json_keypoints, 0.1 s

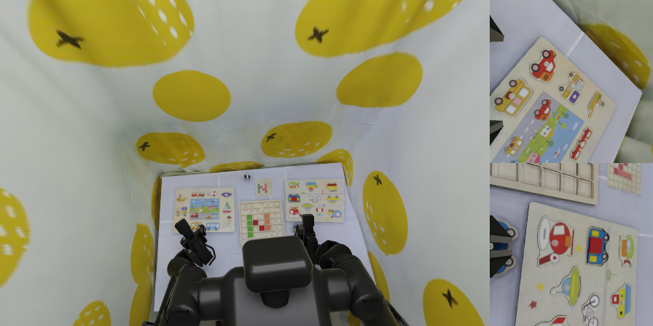R 239 -199 35, 57 0 -82, 0 -100 0, 7. L 239 306 91, 47 33 -82, 58 -82 0, 79. Camera 51 57 1249, 41 -1 -91, -7 -100 -2
{"right": {"points": [170.5, -199.3, 134.1, 238.8, -185.6, 35.4, 238.8, -212.8, 35.4]}, "left": {"points": [183.5, 266.5, 189.7, 267.8, 265.2, 91.1, 211.0, 346.1, 91.0]}}

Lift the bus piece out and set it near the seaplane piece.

{"right": {"points": [170.6, -199.2, 132.6, 239.2, -188.2, 34.1, 239.2, -209.8, 34.1]}, "left": {"points": [183.7, 266.2, 189.8, 268.3, 264.5, 91.0, 210.7, 346.4, 91.0]}}
